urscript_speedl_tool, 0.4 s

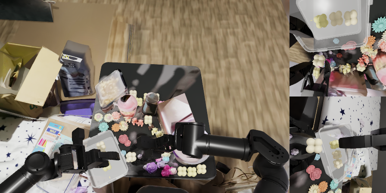R -45 1038 263, -69 72 -11, -14 1 99, 45. L -131 1006 240, 62 77 15, 74 -64 22, 65. Camera 1137, 0 87 49, 100 -1 0

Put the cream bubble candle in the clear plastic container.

speedl(in_tool([0.050, -0.011, 0.003, 0.07, 0.25, -0.09]), a=5) # right
rq_move(179) # right
speedl(in_tool([-0.004, 0.043, -0.023, -0.37, -0.03, 0.08]), a=5) # left
rq_move(78) # left
